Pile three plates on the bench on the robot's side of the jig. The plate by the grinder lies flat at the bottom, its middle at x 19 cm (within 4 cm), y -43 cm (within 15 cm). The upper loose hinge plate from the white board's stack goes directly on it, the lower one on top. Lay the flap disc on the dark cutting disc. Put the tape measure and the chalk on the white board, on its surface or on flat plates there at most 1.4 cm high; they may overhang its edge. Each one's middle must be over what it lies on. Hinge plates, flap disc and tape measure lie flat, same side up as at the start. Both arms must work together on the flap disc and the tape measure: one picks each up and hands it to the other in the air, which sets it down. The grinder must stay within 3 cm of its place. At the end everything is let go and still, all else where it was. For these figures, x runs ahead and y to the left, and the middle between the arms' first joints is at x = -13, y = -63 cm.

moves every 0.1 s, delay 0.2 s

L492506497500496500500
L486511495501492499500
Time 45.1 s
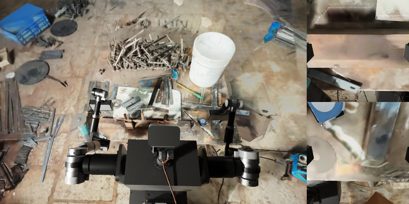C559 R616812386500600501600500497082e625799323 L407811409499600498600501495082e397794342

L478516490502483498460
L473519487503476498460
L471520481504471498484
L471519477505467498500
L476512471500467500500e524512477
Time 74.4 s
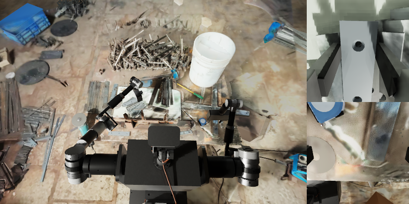C559 R616812386500600501600500497082e625799323 L467834454503600505544503410030e414763377

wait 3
L499493499
L499485499
L497480497500495500490
L495478496500491499490
L486480488501483498490
L477482480502476498490
L467487471502472498490
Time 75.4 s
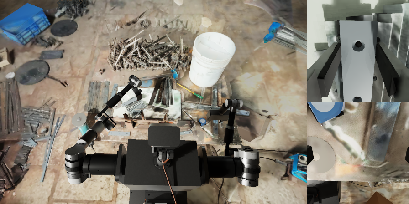C559 R616812386500600501600500497082e625799323 L464824452504600506557503418030e410766375

L463489466503469497490
L459493462502466497490
L458495459501464497490
L461496457501464498490
L464497457500464498490
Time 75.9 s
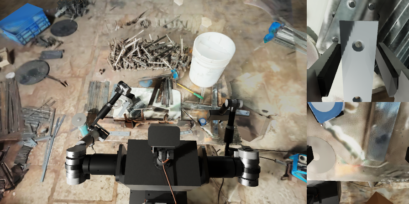C559 R616812386500600501600500497082e625799323 L444818434503599512594502466030e397781360

L467499458499464497490
L469499458499464497490
L472501459498464499490
L475503460497464500490e524520469
L478505461496465500490e528518472
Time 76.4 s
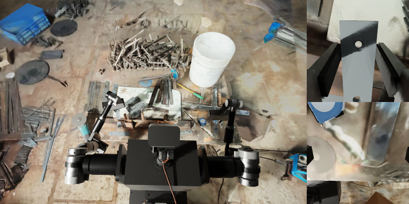C559 R616812386500600501600500497082e625799323 L425817413497599510594499534030e397794341

L481507462495464500490
L481509464494464500490
L483511464493465500490
L487514466492466500490
L490517468491468499490
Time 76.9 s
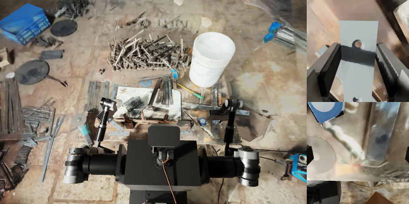C559 R616812386500600501600500497082e625799323 L412821394492600497551507586030e408802328

L498520473493474499490
L504522479496480499490e523505481
L512522484499486501490
L517520488502490504490
L517518492503496503490
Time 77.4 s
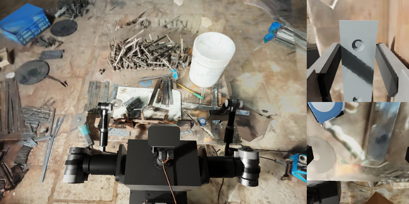C559 R616812386500600501600500497082e625799323 L411831381496599485508515598030e418804318

L514517495502499501490
L507513498e491503489
L503509499e486503494
L499504500501500500514
L500501500500500500514
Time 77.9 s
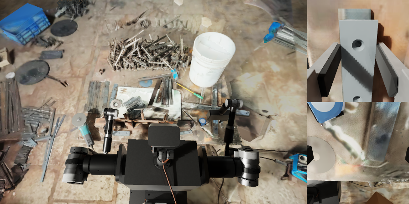C559 R616812386500600501600500497082e625799323 L416838379493599488504512599030e421806310

L500500499500500500508
hold
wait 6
L499493501499500500500
L498486501498500500500
L492480506498504500500
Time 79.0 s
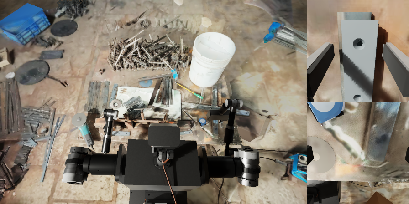C559 R616812386500600501600500497082e625799323 L416838378494599487504513599044e419806311

L486477509499508500500
L483477515501508500500
L483478518502508500500
L485482530506512498500e477493523
L486485541509516497500
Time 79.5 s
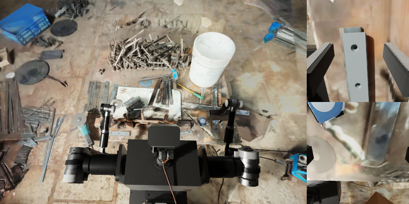C559 R616812386500600501600500497082e625799323 L411827384493599488516513598044e413804321

L487489551512521496500
L490494558515525495500
L492497554517526493500
L493499548517526490500e480497500
L492501542516525488500e482497498
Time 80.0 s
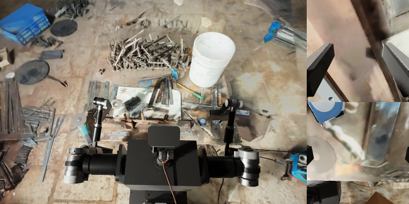C559 R616812386500600501600500497082e625799323 L407822411505599513555487582044e400800329

L494501539516525486500
L492502535514525485500
L491502532512526484500
L489501530509526483500
L486501529506525483500
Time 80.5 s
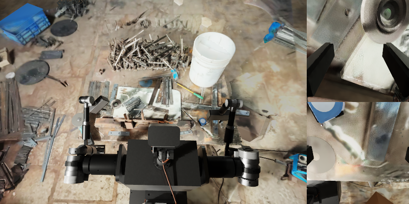C559 R616812386500600501600500497082e625799323 L407823431543586526578450538044e387795334

L488504525503522485500
L492506521501519488500
L500511514500514491500
L505515509499510494500
L504510504499506497500
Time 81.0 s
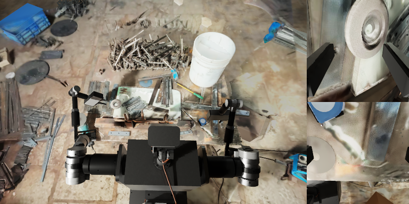C559 R616812386500600501600500497082e625799323 L403827443571570508570429506044e376781350

L501501502
hold
hold
hold
L508506502
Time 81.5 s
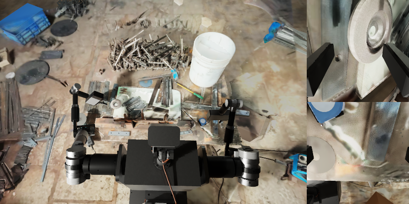C559 R616812386500600501600500497082e625799323 L404830443573568503568427503044e376776356

L516513504
L517511503500499500500
L514506502
L513503501
L513502501
L512501501
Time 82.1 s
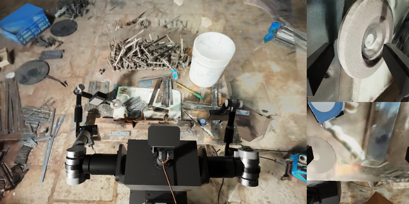C559 R616812386500600501600500497082e625799323 L412833445573568504568427503044e380778356

L512501501
L511501501
L509502500
L506503500
L505504500
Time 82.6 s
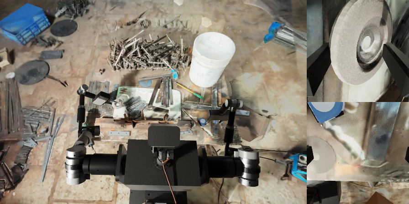C559 R616812386500600501600500497082e625799323 L417834445573568504568427503044e382780356

L503502500500500500483
L501501500500500500483
L500500500500500500493
hold
hold
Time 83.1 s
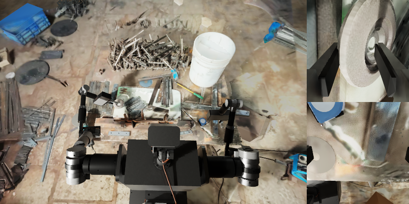C559 R616812386500600501600500497082e625799323 L418835445573568504568427503028e383780356

hold
hold
L500497500500500498493
L500494500500500496493
L500491501500500495491
L500489501501500494493
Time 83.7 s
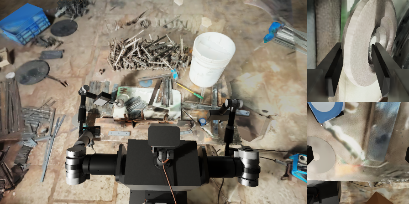C559 R616812386500600501600500497082e625799323 L419835445575567504566425504022e383780356

L500487501501500492491
L500486500501500491492
L500484501501500491485
L499484501501500491487
L499490501501500495488
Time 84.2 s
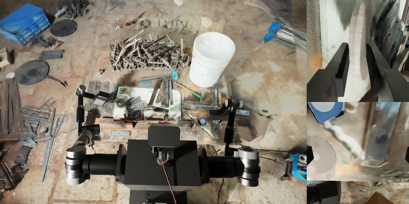C559 R616812386500600501600500497082e625799323 L420828445584555504555416503013e382778357

L499497501500500499488
L500500500500500500488
hold
hold
hold
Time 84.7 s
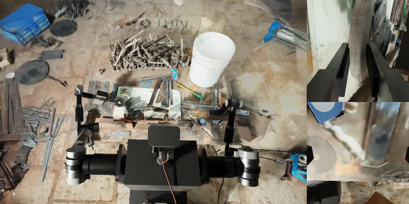C559 R616812386500600501600500497082e623799324 L419825445586551504551414502013e383778358

hold
R491499504500500502500 L509495499
R482499508500500504500 L518490497500500499490
R472498512500500508500 L529486495500500498490
R465497515500500511500 L536483493500501497490
R457496519500500516460 L545480491501501496490
R452495521500500520460 L550478491501501496490
R450494521500500523482 L554478489501502495490
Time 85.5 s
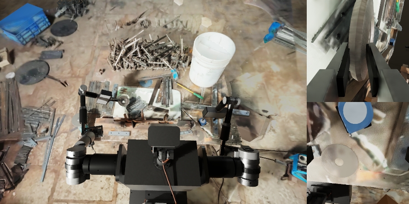C559 R601811393483599501599517497058e614798328 L435817442588548504548412502013e391784354

R448494521500500525494 L554478489501502495490
R448494522500500527500 L556482489500501495490
R448494522500500529500 L556484489500501495490
R448493522500500530500 L557487488500502495490
R448493521500500530500 L558489488500503495490
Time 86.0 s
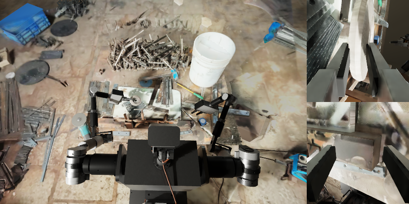C559 R575808406440580504580560498041e598795332 L462807436592540502540408501013e407791348

R448492521499500530500 L558492487500503495490
R448492521499499531500 L558494487500502494490
R449491520499499530500 L552495489500502494490
R451492518498500529500e489493506 L545496490500502495490e509504493
R456493515499500525500e494495505 L535497492500502496490e498504495
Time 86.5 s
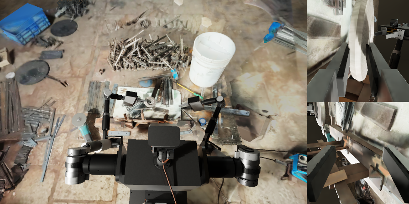C559 R548804419407536504536593500041e585791335 L492803429595531498531405499013e422794343

R462496511499499520500 L526501492
R469496507499499515500 L513500497
R474497503499499510500 L504500499e488502500
R487499501500500505500 Le486501501
R496499500 L499502499
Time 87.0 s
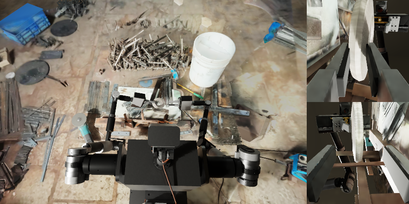C559 R529802425400502504502600499041e581788338 L503801427596527497527404499013e424795341

hold
hold
hold
hold
hold
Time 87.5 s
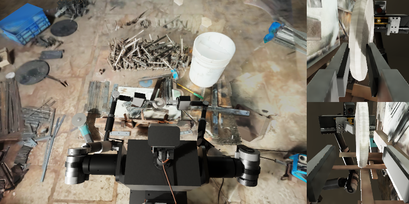C559 R528801425400501503501600500041e579787337 L503802426596527496527404499013e422795342

hold
R491497499
R483494497
R480494497
R480496498
R480498499e499502496
R481500499e502504496
R489502498499499499460
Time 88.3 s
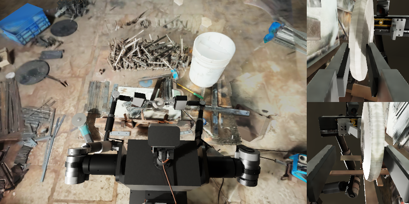C559 R518798425400500505500600500041e575787336 L503801426596527497527404499013e422795342

R497501500499500500460
R500500500500500500484
R500499500500500500489
R500499500500500500489
R500499500500500500489
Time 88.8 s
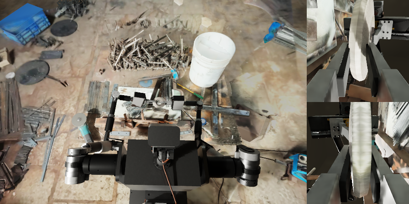C559 R516800425400501504501600499012e576788335 L504800426596526497526403499013e422795342

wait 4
L499500500500500499528
L500500500500500499528
L500500499499500500513
hold
hold
hold
R509501500 L491497500
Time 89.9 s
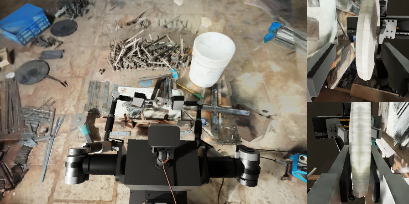C559 R516800425400501504501600499012e576788335 L503801426596527496527404499040e420795342

R519501499 L482495500
R523501498 L474494501
R526501498500501498490 L470492501e474500502
R533502493500503495490e518514487 L464490501e471499502
R541504488500504492490e520518479 L460490501
R549509478500506489490 L467489501
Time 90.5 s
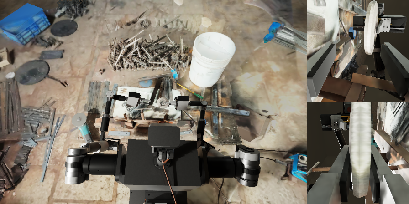C559 R528799423400503506503600499012e580791332 L490798426596527496527404499040e413795342

R553509472500507488490 L473489501
R553512466499507487490 L482499501
R553511465498507486490 L489509501
R552512462498508486490e525517461 L495508500
R551512461498508486490e526515459 L498502500
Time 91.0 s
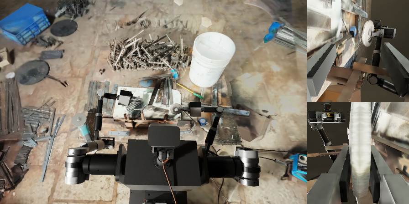C559 R554803407405526516525597495012e589800315 L478796427596527497527404499040e406794343

R550514458497507486490
R549514458497507486490
R547517457496507486490
R546519458495506486490
R538521465496506488490
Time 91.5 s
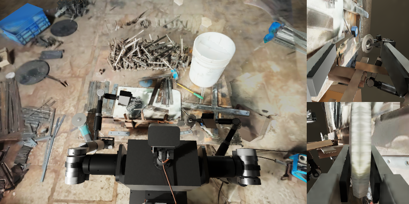C559 R579810385417549526547587485012e600806295 L477796427596527497527404499040e405794343

R530523472496505490490
R517525482497503493490
R509525491498502495490
R503522495499501497490
R501519498
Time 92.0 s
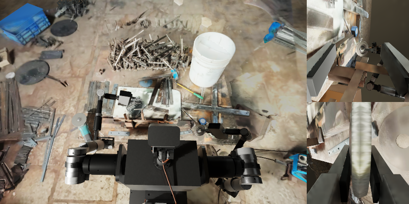C559 R593821372429564529559577475012e605807280 L477796427596527497527404499040e405794343

R500511499
R500503499
hold
hold
R498502500
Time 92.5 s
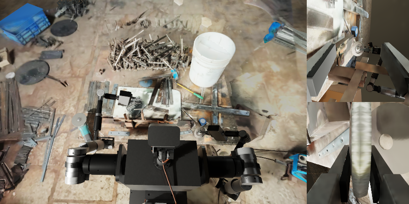C559 R594827372430565529560576475012e605806277 L477796427596527497527404499040e405794343

R497504499
R497505499
R497505499
R499506499500500500514
R502508498499500500509
R504510498499500500507
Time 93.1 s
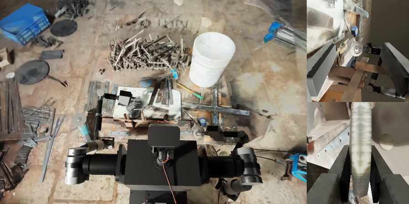C559 R592829371430565529560576475019e604806276 L477796427596527497527404499040e405794343

R505510498
R504510498500500500508
R504509498500500500506
R502505499
R501502500
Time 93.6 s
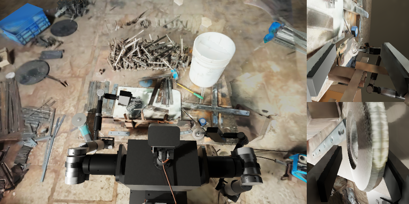C559 R593834370429565528560576475031e604806274 L477796427596527497527404499040e405794343

hold
hold
R509500497
R517500493
R520495492
R520491493
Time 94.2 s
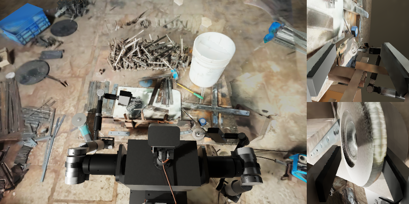C559 R597834369429565528560576475031e606806274 L477796427596527497527404499040e405794343

R517482496499499499500
R513475498497498497500
R507476509495493493500
R503481517493489490500
R499485531491484485540
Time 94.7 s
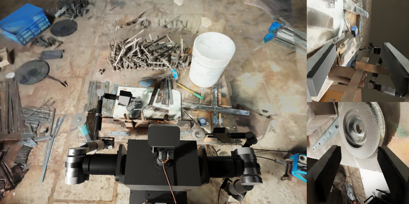C559 R604825367431569521564572474031e615805283 L477796427596527497527404499040e405794343

R495489540490480481540
R492489549491477478518
R491490552491475476500
R490489553493474476500
R490489552494474476500
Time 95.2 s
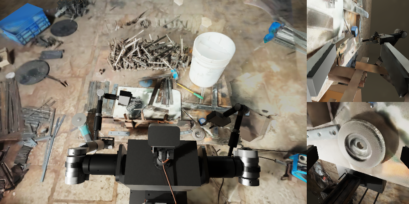C559 R601820387458589483591541492074e627797321 L477796427596527497527404499040e405794343

R493492544496477478500
R493494536498479481500
R496504523499483485500
R498511514499486488500
R501519502499491492500
